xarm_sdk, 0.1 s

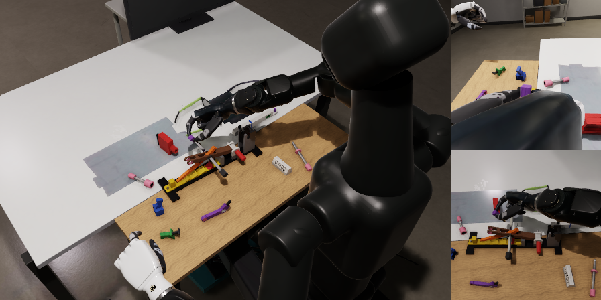R 498 123 148, -23 89 -39, 97 21 -9, 13, tips -30 90 168, -32 129 175, -33 99 117, -52 101 114, -69 103 109. L 277 395 163, 78 -40 -49, 63 44 64, 25, tips -7 88 173, -7 135 184, 6 98 122, 25 101 123, 44 103 122. Camera -267 552 1054, 55 -39 -74, -58 -81 0
right.set_servo_cartesian([498.2, 123.1, 147.9, -167.2, -66.7, 90.4])
right.set_gripper_position(112)
right.move_thumb(-30.5, 90.1, 168.5)
right.move_index(-31.9, 129.3, 175.0)
right.move_middle(-32.6, 98.6, 117.1)
right.move_ring(-51.5, 100.6, 113.6)
right.move_little(-69.4, 102.9, 108.6)
left.set_servo_cartesian([276.6, 394.7, 162.5, 127.2, 36.6, 87.2])
left.set_gripper_position(213)
left.move_thumb(-7.4, 88.0, 172.9)
left.move_index(-6.6, 134.7, 184.2)
left.move_middle(6.2, 98.1, 122.3)
left.move_ring(25.5, 100.5, 123.3)
left.move_little(43.9, 102.9, 122.1)

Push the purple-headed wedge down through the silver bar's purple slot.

right.set_servo_cartesian([498.7, 127.8, 130.8, -163.4, -65.3, 83.9])
right.set_gripper_position(0)
right.move_thumb(-30.5, 90.0, 168.5)
right.move_middle(-32.5, 98.6, 117.1)
left.set_servo_cartesian([276.6, 394.7, 162.5, 127.3, 36.6, 87.2])
left.set_gripper_position(250)
left.move_thumb(-7.4, 88.2, 172.9)
left.move_index(-6.6, 134.5, 184.1)
